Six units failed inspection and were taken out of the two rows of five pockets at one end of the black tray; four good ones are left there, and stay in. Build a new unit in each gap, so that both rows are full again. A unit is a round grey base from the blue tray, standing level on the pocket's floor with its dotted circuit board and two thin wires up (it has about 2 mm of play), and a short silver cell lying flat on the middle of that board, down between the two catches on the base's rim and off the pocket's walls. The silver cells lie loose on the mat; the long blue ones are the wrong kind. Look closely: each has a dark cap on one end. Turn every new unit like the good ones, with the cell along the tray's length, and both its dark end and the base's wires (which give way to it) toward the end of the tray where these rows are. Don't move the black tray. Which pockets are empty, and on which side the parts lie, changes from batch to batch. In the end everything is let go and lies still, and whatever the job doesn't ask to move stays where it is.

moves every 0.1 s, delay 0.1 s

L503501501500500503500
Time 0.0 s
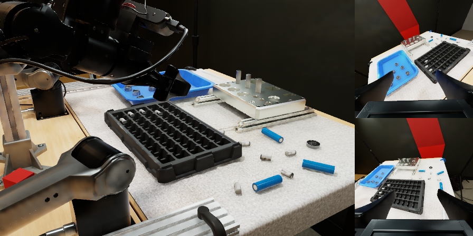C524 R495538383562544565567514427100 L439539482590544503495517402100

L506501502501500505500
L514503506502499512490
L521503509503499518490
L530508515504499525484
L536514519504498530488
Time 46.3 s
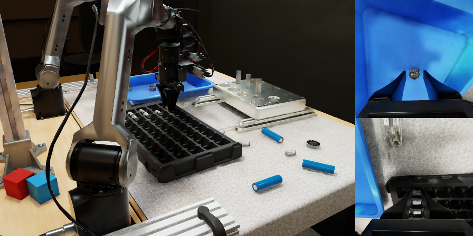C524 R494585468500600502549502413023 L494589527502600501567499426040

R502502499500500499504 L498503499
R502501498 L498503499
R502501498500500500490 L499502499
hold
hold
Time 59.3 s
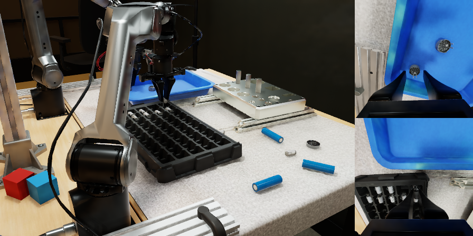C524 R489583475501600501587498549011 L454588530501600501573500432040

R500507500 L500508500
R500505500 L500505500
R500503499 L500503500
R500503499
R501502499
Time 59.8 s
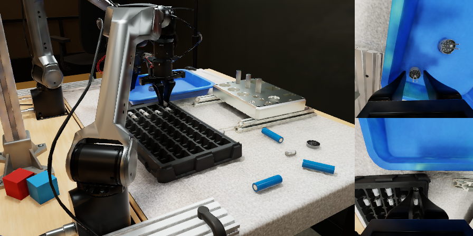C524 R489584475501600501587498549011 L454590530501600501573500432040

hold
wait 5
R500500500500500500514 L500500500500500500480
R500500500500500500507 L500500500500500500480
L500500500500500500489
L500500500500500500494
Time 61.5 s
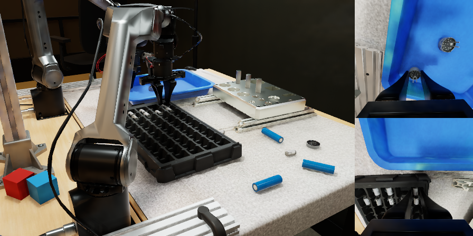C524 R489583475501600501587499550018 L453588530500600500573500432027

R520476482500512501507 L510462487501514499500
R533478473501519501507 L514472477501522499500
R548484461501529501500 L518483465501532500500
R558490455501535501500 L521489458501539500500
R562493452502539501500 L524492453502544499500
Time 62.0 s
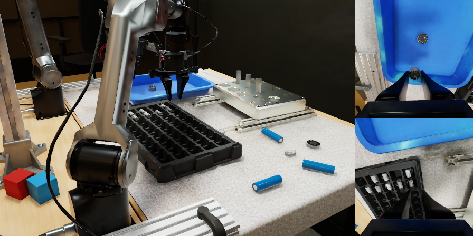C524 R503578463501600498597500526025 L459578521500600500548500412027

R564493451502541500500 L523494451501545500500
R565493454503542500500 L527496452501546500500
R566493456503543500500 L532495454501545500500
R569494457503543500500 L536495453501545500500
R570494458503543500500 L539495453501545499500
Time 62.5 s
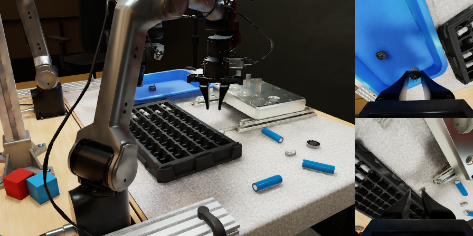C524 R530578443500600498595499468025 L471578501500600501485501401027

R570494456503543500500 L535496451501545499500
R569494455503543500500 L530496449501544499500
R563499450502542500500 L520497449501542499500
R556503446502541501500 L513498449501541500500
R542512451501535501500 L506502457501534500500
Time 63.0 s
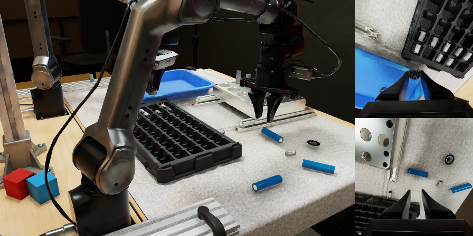C524 R558578422501600499561499421025 L481579481501600501430501428027

R532518459502529500500 L503506465500529499500
R519520474502519500500 L502507477500518499500
R511519486501511500500 L501507486500511499500
R505511495501506500500 L500505492500506500500
R502505499501503500500 L500502495
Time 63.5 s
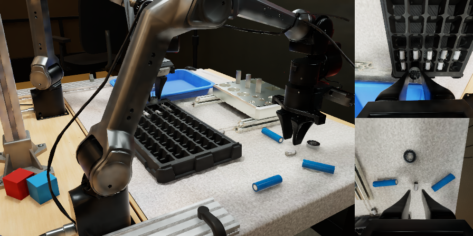C524 R567585410501600499539499408025 L481581472502600501414502449027

L500501496
L500500497
L500500497
L500500497
L500500497
hold
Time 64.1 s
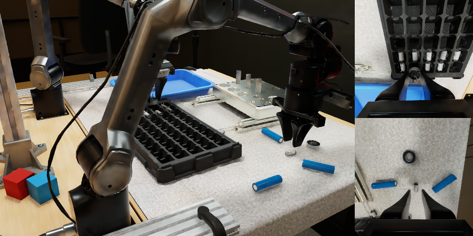C524 R567585410501600500538499407025 L482581472501600501413502450027

hold
hold
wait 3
R500503502500503500500 L500502499
R501507503500505500500 L501505498
R501511503500505500500 L501509498
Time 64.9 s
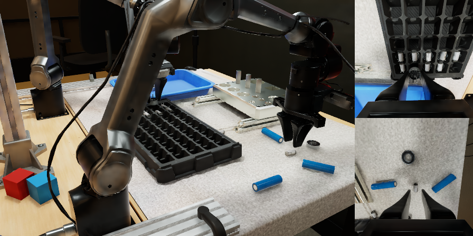C524 R567585410502600500534499406025 L482582471502600501413502451027

R500515503500504500500 L500511498
R499514503 L499511499
R499512503 L500509500
R499509503 L500506500
R498506503 L500504500
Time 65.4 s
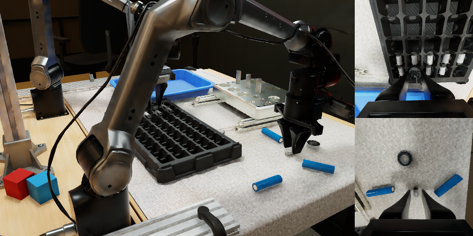C524 R567590411502600500530499405025 L482586471502600501413502451027

R498504502 L499503500
R498503502 L499502500
R498502502
R499501503
R499501503
R499501502
hold
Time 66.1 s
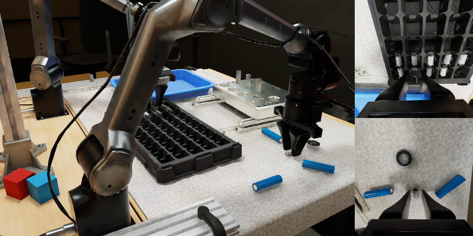C524 R567591410502600500530499405025 L482586471502600501413502451027

hold
hold
hold
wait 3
R500500500500500500482 L500500500500500500514
R500500500500500500482 L500500500500500500509
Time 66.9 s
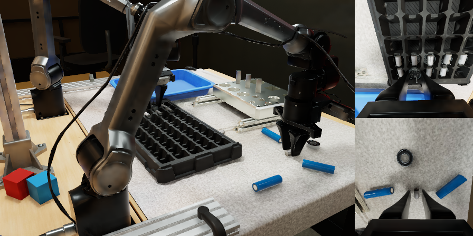C524 R567591411501600500531499405015 L482586471502600501413502451031

R500500500500500500493
hold
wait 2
R500499500500500500504
R500488500 L500493500
R500477500 L500485500
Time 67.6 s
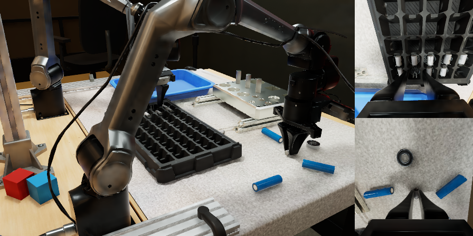C524 R567591411501600500531499405011 L482586471501600501413502451036

R496464503500498500500 L500477503500497500500
R491455505500495500500 L501469506500495499500
R477460515500487500500 L501472516499485498505
R465468523500480500500 L500477525499476498505
R448481534500470500500 L499485537499464498500
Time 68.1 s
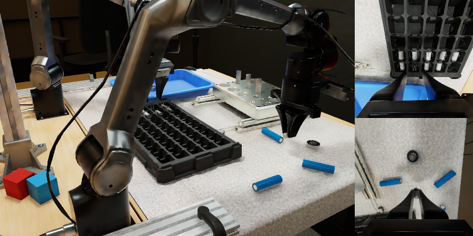C524 R563579415501600500540499408011 L481580474500600501420501440040

R436490539499463500500 L498489543499457498500
R430496543499458500500 L498490548499452498500
R431496547499457499500 L498492550499451498500
R436496553500456499500 L501492552499450498500
R439495558501456499500 L506492553499450498500
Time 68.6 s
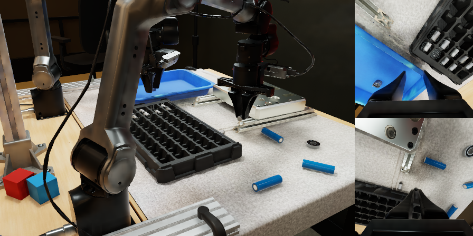C524 R535577435500600499583499444011 L480578493500600501473501404040

R440495562501456499500 L509493555500451498500
R439496564500457499500 L508495556499451499500
R434498559499457499500 L503496555499451499500
R430499553498457499500 L499495554499451499500
R427501539498459499500 L492498550500453499500
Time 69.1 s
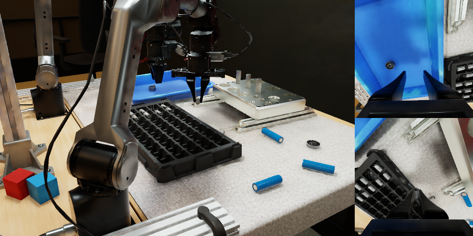C524 R508576462501600502600499503011 L482578515501600501542500409040

R427502527498461499500 L487500546500455499500
R439505515499467499500 L485507537500462499500
R451508508499473499500 L487513531500468499500
R470508503499482499500 L492515521501479499500
R486510500500489499500 L494516513501487500500
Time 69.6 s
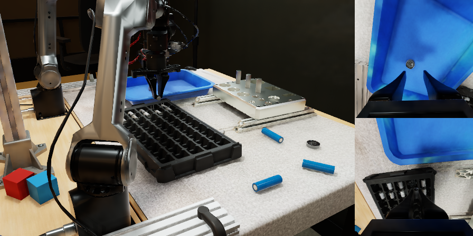C524 R482578471501600501589499546011 L477582529501600501581500442040

R496508499500495500500 L496510507501494500500
R500505499 L498503505
L499500504
R502500499 L499499505
R503500499 L499499504
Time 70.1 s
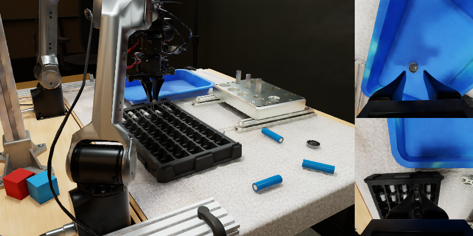C524 R481580471501600501587499549011 L476584529501600501584500445040

R502500499 L499499504
L499499504
L499499503
hold
hold
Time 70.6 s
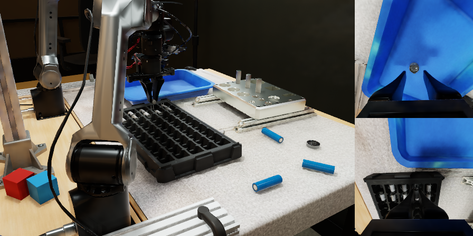C524 R481581470501600501587499550011 L476584530501600501584500446040

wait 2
R502502500 L501503501
R503505500 L501507501
R503508500 L501511501
R503510500 L499515500
R502510501 L498515500
R501509501 L498513500
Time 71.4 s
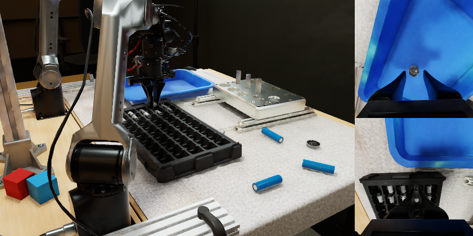C524 R482583470501600501587499550011 L477588531502600502584499446040

R501507500 L498509499
R501506500 L498507499
R501505500 L498505499
R501504500 L498504499
R501503500 L498503499
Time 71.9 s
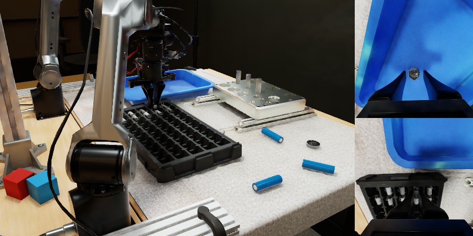C524 R482585470501600502587498550011 L477590531502600502584499446040

R501504499 L498503499
R501504499 L498502499
R500503499 L499502499
hold
hold
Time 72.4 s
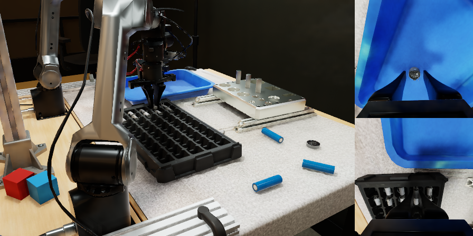C524 R482585470501600501587499550011 L476590531501600502584500446040

hold
hold
R500500500500500500514 L500500500500500500480
R500500500500500500507 L500500500500500500480
L500500500500500500489
L500500500500500500494
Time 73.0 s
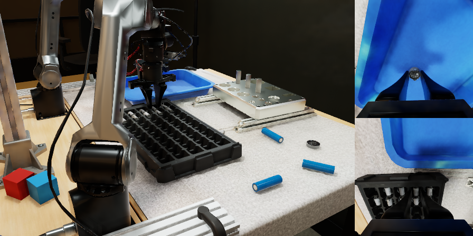C524 R482585470501600501587499550019 L476590531501600502584500446027

L500500500500500500494
L500500500500500500494
L500500500500500500504
R500492500 L500489500
R500485500 L500479500
R502477499500502500500 L500467497500504500500
R505471497500505500500 L501456495500507499500
R512474492500512500507 L499461487501519499500
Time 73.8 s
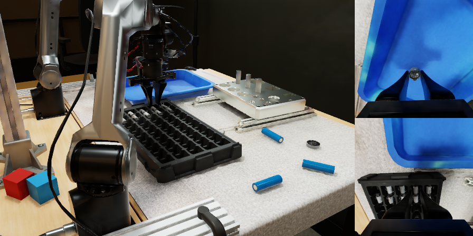C524 R482582470501600501587499549018 L475584530500600500583501444027

R519478487501518500507 L497471478501529499500
R527484481501526500500 L494483465501544500500
R533489475501531501500 L491491456501553501500
R537493474501535501500 L488496451501560501500
R538494475502536501500 L489497451501563500500
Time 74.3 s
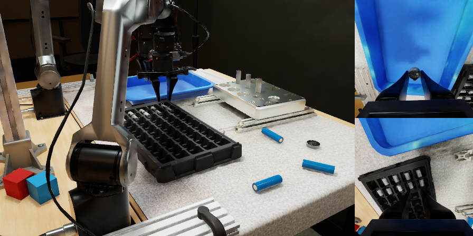C524 R493578462500600499598500517025 L472578517499600500539501408027

R537494474502537500500 L490496452502564499500
R535493473502537500500 L491496452502565499500
R535493473503537500500 L491496452502566499500
R536494474503537500500 L490496453501567499500
R537494476503538500500 L489497453501568499500
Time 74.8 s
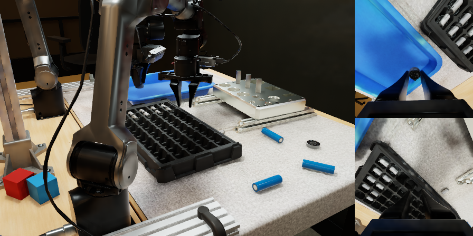C524 R508578450500600499594500467025 L467578497499600501449500414027

R538494477502538500500 L488497452501569499500
R537497479502537500500 L488497451501570499500
R536500480502536500500 L490497451501570499500
R531509482502531500500 L492497451500571499500
R526515485502527500500 L492498451500571499500
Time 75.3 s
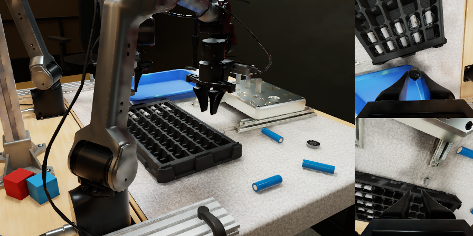C524 R524580440500600500566500425025 L463578478500600502400500495027

R517516491502518499500 L491500451500570499500
R509515496502511499500 L490501451500569499500
R504510499501505499500 L490505458499559499500
R502505500 L490508465499550499500
L492509477498533500500
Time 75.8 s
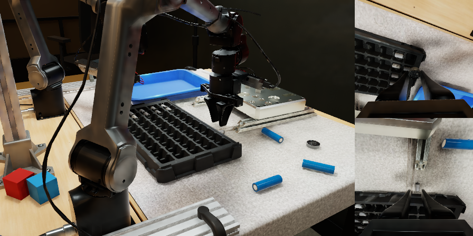C524 R528585438501600501554501416025 L459580461502600502435499576027

L494508484498520500500
L496505490498510501500
L497503493498504501500
L497501495498502502500
L497501495
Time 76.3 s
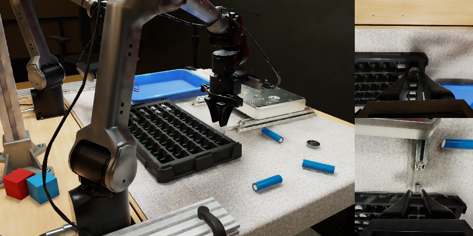C524 R528585438501600501553501415025 L458581459503600502448500585027

L497501495
L497500495
L497500496
L498500497
hold
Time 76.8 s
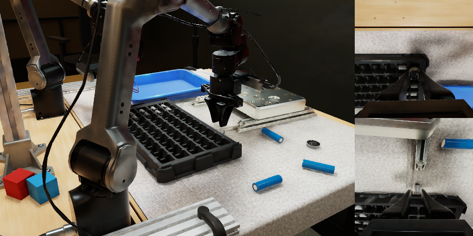C524 R528585438501600501553500415025 L458582457502600500449501586027

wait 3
R501503500 L500501500
R502507499 L500504500
R503511499 L500506500
R502514499 L499509500
R501513500 L500509500
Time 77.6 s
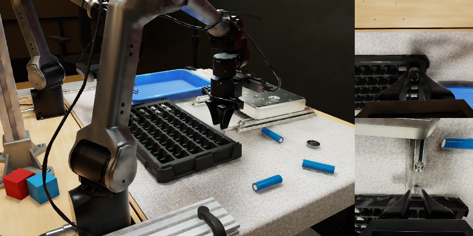C524 R529588438501600501552500415025 L458583457501600500449500586027

R500511500 L500508500
R500507500 L500506500
R500504500 L500505500
R500502500 L500504501
L500503501
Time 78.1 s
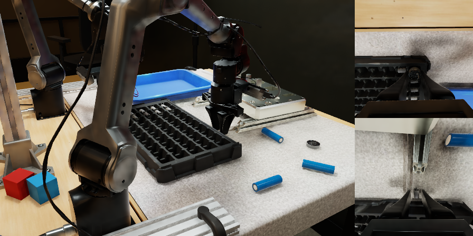C524 R529591437501600501552500415025 L458585457501600500449500586027

L500503500
L500503501
L500503501
L500502500
hold
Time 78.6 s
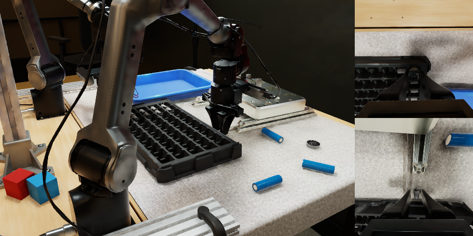C524 R529591437501600501552500415025 L458585457501600500449501586027

hold
hold
R500500500500500500482 L499500501501500500514
R500500500500500500482 L499500501501500500509
R500500500500500500493
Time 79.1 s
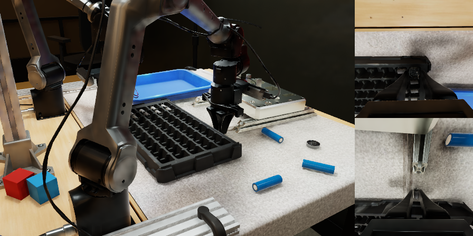C524 R529591437501600501552500415011 L457585457501600500449501586037

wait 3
R500500500500500500504
R500488500 L500494501
R500477501 L500487501
R495464502500497500500 L501480505500499500500
R491453504501494500500 L503474508500497499500
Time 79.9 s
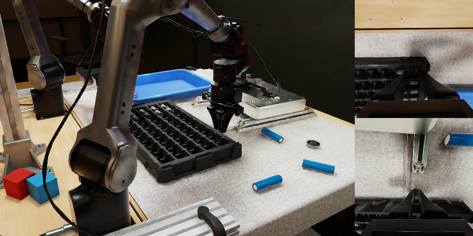C524 R528588437500600500552500415011 L456584457500600501449499586036

R475457509501484499500 L504476521499490498524
R460467513501476499500 L505481533499484499524
R440480522500464499500 L509488549499477499513
R429488527500456499500 L512491558499472499500
R422492531499451499500 L517489566499468499500
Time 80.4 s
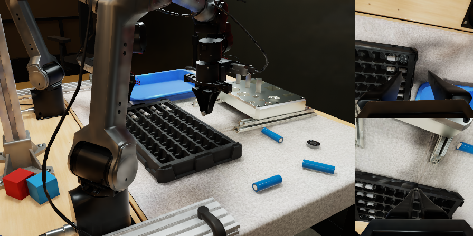C524 R513578444501600501579500439011 L458579472498600501430498572060

R420494532499450499500 L520487570499467499500
R418493531500450499500 L515482573500467500500
R417495530500449499500 L509480574500468500500
R418497520499451499500 L497477570500470500500
R419499512499452499500 L487476566500471501500
